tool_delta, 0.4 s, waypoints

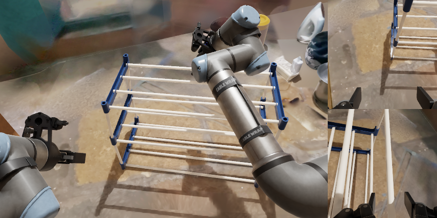R 65 669 791, -47 83 30, 18 -24 95, 51. L -334 636 394, 3 87 49, 99 2 -11, 88. Camera 1057, -6 75 66, 100 8 0

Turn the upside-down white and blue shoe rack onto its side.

R499499507500500500499
